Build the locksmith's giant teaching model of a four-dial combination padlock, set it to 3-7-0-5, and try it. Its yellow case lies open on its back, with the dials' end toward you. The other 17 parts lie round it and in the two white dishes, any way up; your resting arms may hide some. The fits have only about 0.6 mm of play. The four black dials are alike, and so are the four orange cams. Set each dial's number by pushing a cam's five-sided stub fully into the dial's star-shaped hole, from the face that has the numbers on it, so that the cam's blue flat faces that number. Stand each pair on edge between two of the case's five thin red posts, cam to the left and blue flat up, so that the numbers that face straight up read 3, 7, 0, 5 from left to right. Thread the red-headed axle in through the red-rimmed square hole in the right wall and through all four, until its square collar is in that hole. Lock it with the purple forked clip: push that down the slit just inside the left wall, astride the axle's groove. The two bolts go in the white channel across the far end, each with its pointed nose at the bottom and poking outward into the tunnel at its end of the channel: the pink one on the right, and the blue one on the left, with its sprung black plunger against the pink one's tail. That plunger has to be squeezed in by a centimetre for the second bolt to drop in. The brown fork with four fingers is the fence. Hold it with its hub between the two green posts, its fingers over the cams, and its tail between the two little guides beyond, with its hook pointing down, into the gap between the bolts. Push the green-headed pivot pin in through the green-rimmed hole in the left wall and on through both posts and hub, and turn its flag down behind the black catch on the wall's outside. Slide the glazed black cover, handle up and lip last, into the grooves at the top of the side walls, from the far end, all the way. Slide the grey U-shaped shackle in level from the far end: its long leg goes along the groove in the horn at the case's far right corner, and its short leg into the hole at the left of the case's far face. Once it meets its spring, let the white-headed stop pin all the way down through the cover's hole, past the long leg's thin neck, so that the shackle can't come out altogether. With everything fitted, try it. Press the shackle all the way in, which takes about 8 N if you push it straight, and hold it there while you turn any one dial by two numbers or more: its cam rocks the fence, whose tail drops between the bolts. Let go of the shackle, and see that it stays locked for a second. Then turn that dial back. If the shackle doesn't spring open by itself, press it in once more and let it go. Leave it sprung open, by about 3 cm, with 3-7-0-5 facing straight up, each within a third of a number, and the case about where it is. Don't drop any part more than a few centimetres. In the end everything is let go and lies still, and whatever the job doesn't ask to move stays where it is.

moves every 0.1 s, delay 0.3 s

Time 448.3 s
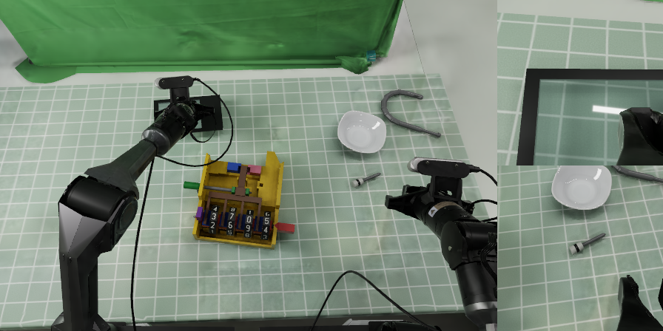C564 R580666322515574565599490489025 L461702390492575565600504507014

L531485485502505499490
L532484485502505499490
L533483483501505499490
L537483480501506499490
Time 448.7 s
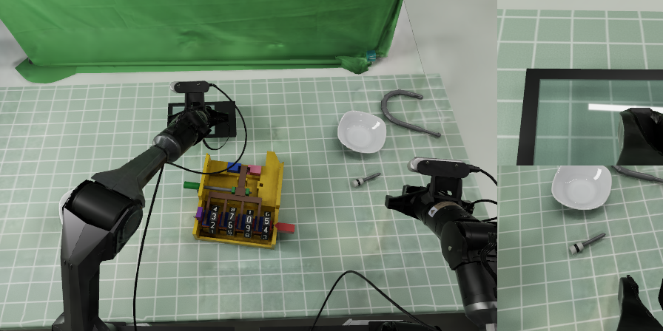C564 R580666322515574565599490489025 L469701385496576565600504502014

L530483485502505499490
L531483485502505499490
L530483485502505499490
L531482485502505499490
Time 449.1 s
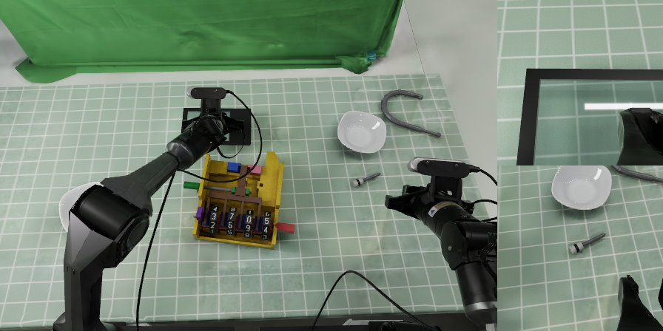C564 R580666322515574565599490489025 L480700379500577564600504495014

L530481487502505498490
L522481493503503498490
L518481495503502498490
L515482496503502498490
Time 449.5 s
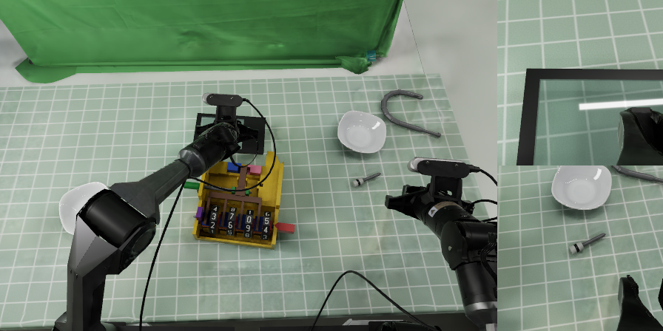C564 R580666322515574565599490489025 L489700373503578563599504490014

L515483496503503498490
L515483496503503498490
L514483497503502498490
L514483497503502499490
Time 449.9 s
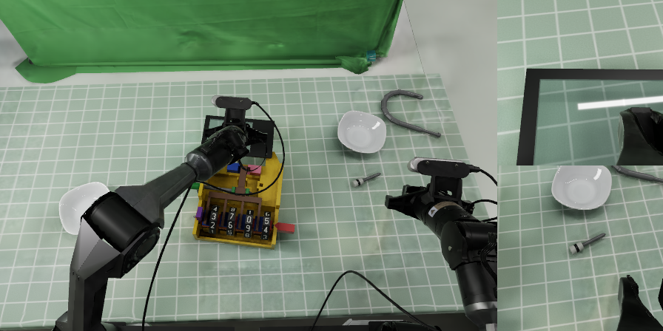C564 R580666322515574565599490489025 L492699372504578562599504488014

L513483497503502499490
L513484497503502499490
L510486499502502498490
L508486500502502498490
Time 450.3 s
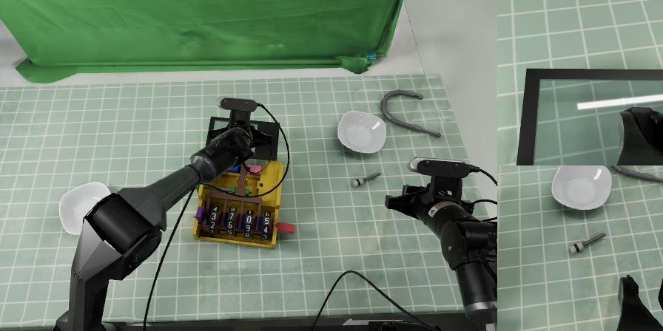C564 R580666322515574565599490489025 L496698370505578562599504487014

L506487501503501499490
L504487502503501499490
L504486502503501499490
L504487502503501499490
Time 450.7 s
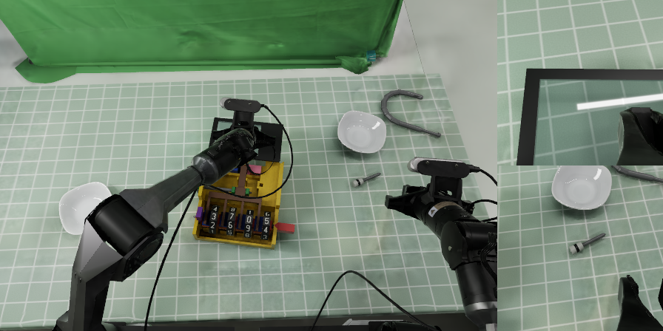C564 R580666322515574565599490489025 L497698369506579561599503486014

L504488502503501499490
L503490501
L502493501
L500496501
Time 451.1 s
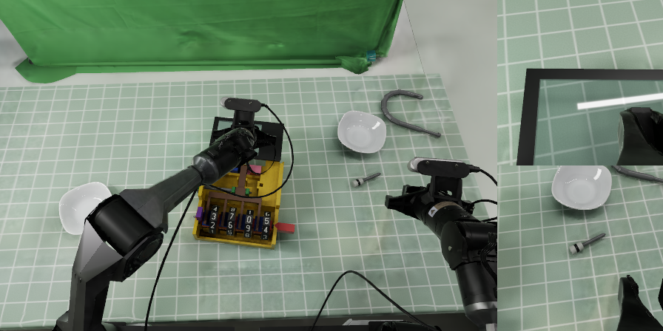C564 R580666322515574565599490489025 L498696369507578562599503485014

hold
hold
hold
hold
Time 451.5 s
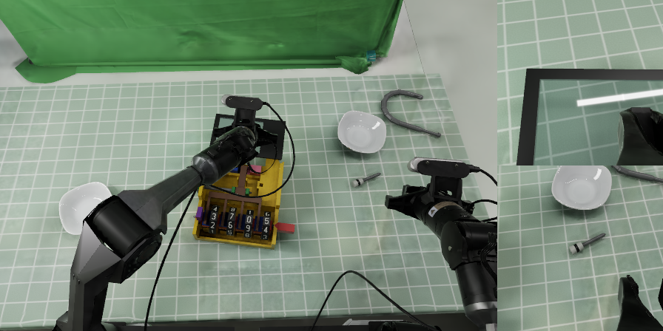C564 R580666322515574565599490489025 L498695369508577563599503485014

L500499500
L501498499502500500490
L501498499
hold
L501502496
L500504493
L500504492
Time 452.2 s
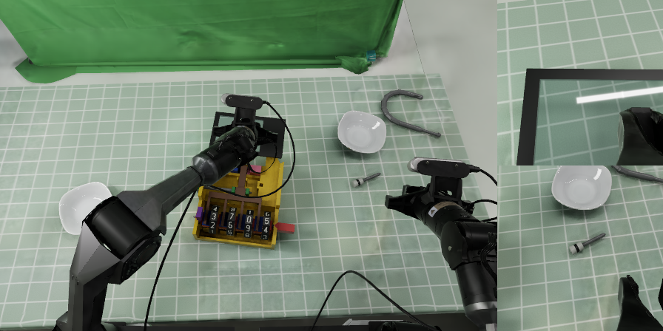C564 R580666322515574565599490489025 L498693370507576565599503485014

L501504491
L501506493
L501507495
L501509497
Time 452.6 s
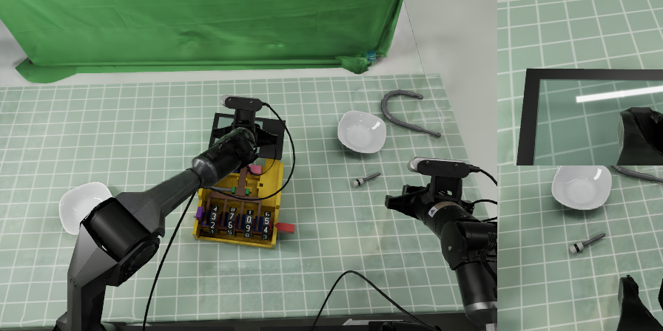C564 R580666322515574565599490489025 L498693368507575565599503485014

L501509498
L501509498
L501510498
L501510498
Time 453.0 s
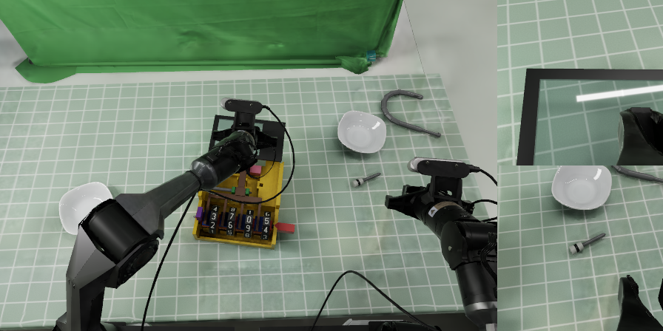C564 R580666322515574565599490489025 L498694368507575566599503485014

L501509497
L500509495
L500508494
L500507493
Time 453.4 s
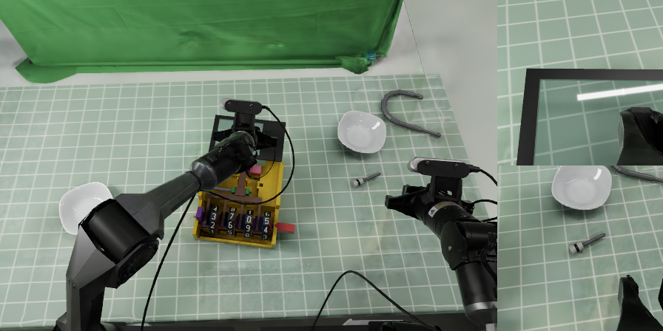C564 R580666322515574565599490489025 L498694368508575566599503485014

L500506492
L500506491
L500507489
L500507488
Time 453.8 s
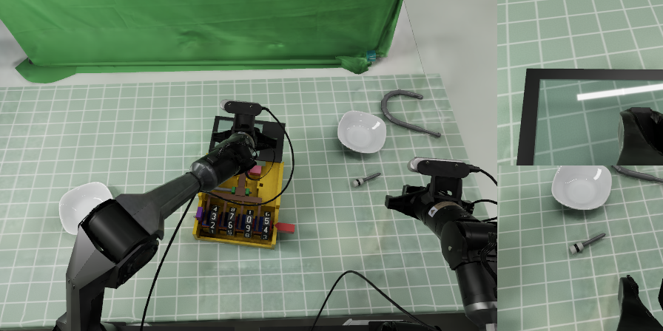C564 R580666322515574565599490489025 L498694367508574566599503485014

L499508487497500501490
L498509486496499501490
L496508487496498501490
L497508489496498501490
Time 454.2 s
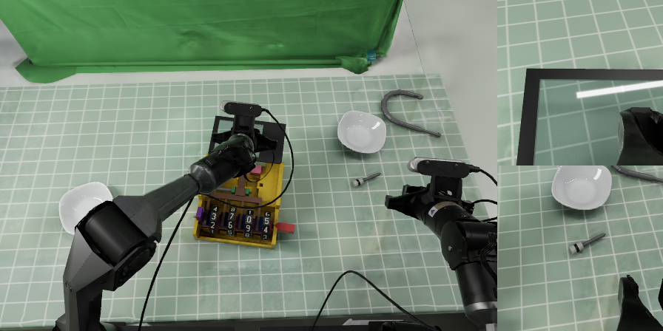C564 R580666322515574565599490489025 L498694366509574567599503484014

L497507489496498500490
L497506488496499500490
L497506490497499501490
L498506492
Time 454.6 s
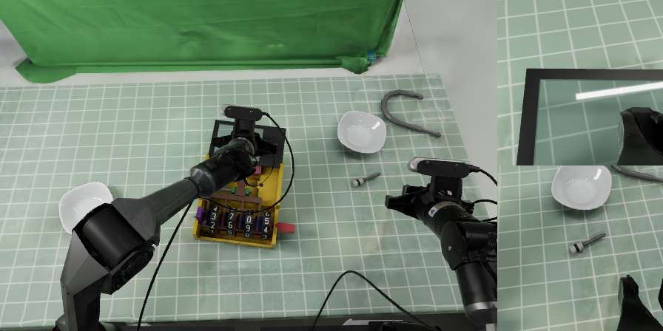C564 R580666322515574565599490489025 L498694363508575565599503484014

L498505495
L498505495
L498505496
L498505496
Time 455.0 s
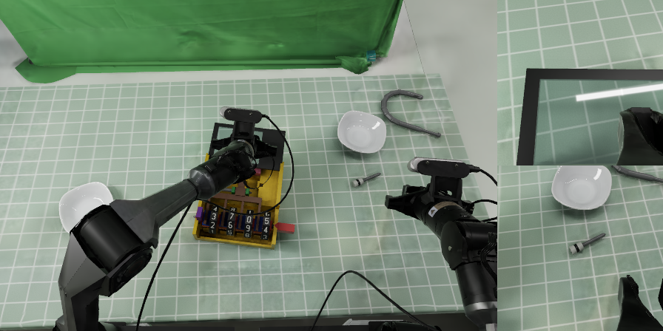C564 R580666322515574565599490489025 L498694362508576565599503484014

L498505496
L498505497
L499504498
L499504499
L499504499
L499504499
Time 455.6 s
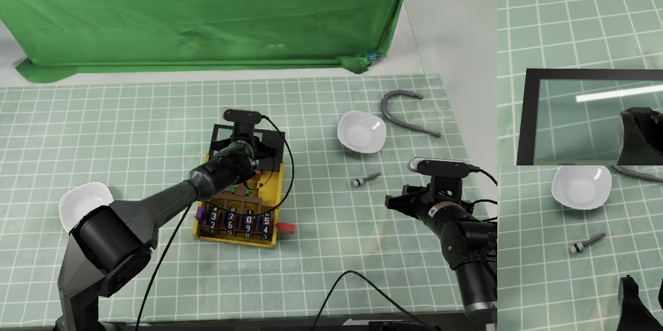C564 R580666322515574565599490489025 L497694361507576564599503485014

L499503499
L499503499
L499503499
L499503499
L499503499
L499502499
L499502499
L499502500
L500502500
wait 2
L499502496
L499502492
L499502489
L498502488
L499503488
L499503488
L501503488
L501503488
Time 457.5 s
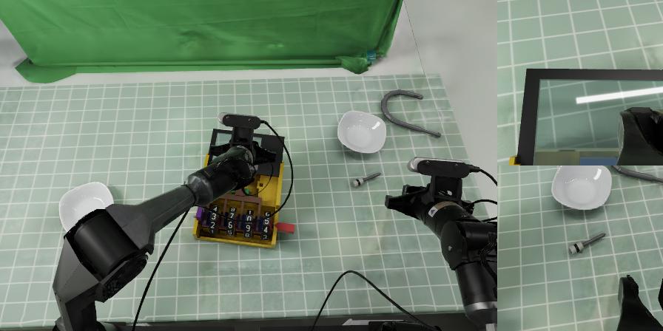C564 R580666322515574565599490489025 L497695357507577564599503485014

L501503488
L501504487
L501504488499501500490
L501503487
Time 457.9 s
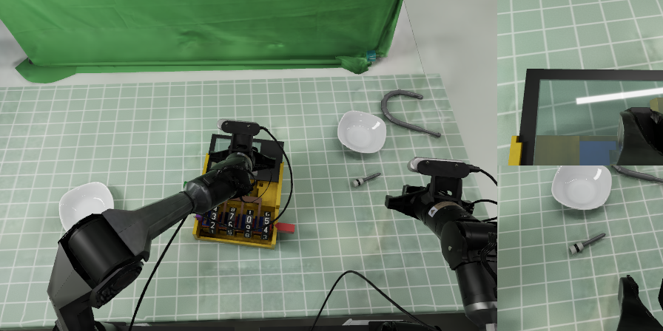C564 R580666322515574565599490489025 L496695354507576564599503486014

L501503487
L501503486501501499490
L501503486
L501504486
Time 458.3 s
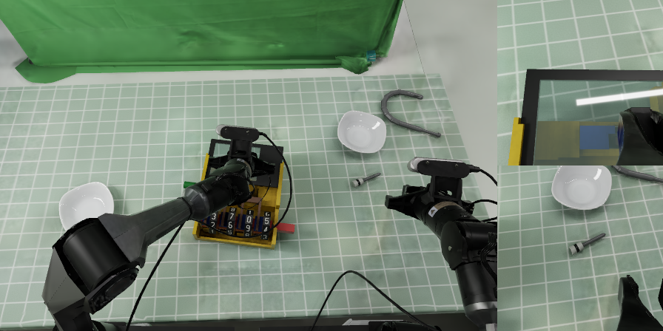C564 R580666322515574565599490489025 L496695350507577564599503485014

L501503487
L501501487499500500490
L501501488
L501501488
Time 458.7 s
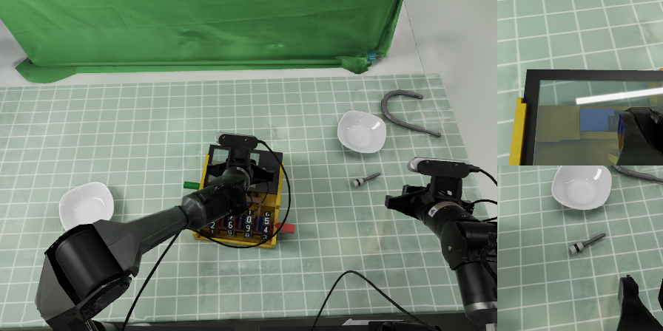C564 R580666322515574565599490489025 L495695346508576565599503485014

L502501488
L502501488501500499490
L502501489503500499490
L502501491503501499490
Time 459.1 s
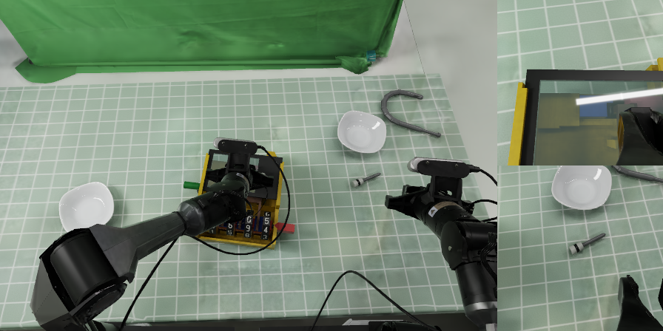C564 R580666322515574565599490489025 L495695343507576564599503485014

L503501495
L503501495
L503501495
L503501495
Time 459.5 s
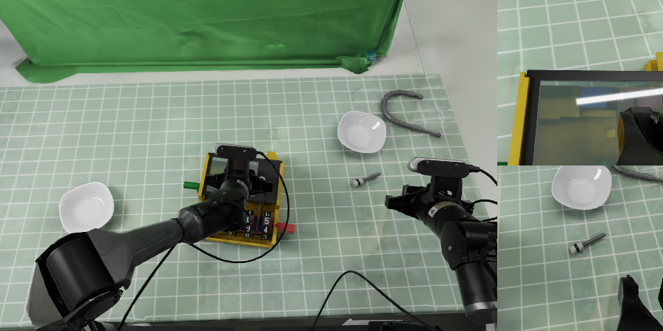C564 R580666322515574565599490489025 L495695341508574567599503486014

L503501495
L503501495
L503501495
L503501495
L503499497501501499490
L503497498
L504495500
L504492501502501498490
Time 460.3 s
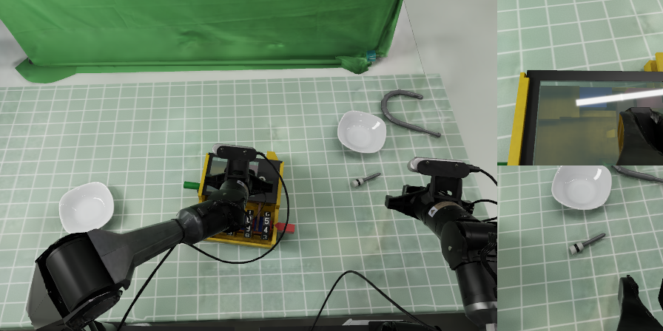C564 R580666322515574565599490489025 L495695341508574567599503485014

L504492501502501498515
L504493501502501498515
L504493501502501498512
L504492502
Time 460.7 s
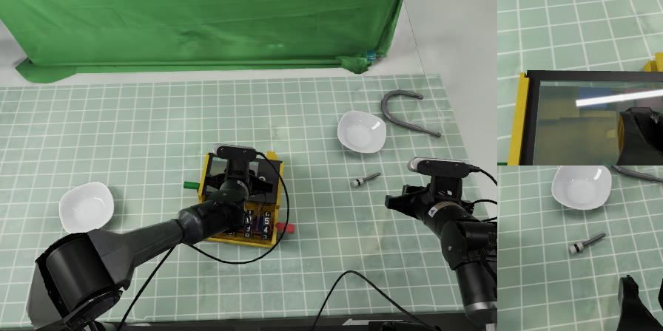C564 R580666322515574565599490489025 L495695341508574567599503485016

L504492503
L504491503
L503487496
L502484489
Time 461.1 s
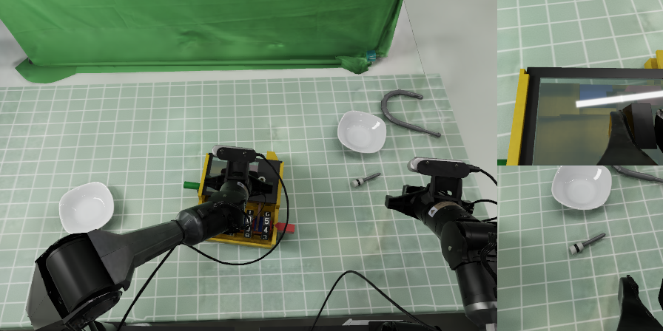C564 R580666322515574565599490489025 L495695341508574567599503486027

L500478480
L495475474
L494483481
L495493490
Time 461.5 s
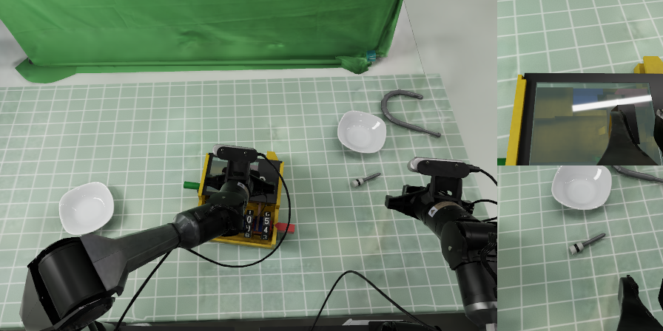C564 R580666322515574565599490489025 L496689338511572569599500484027

L496501496
L497503498
L497502499
L497502499
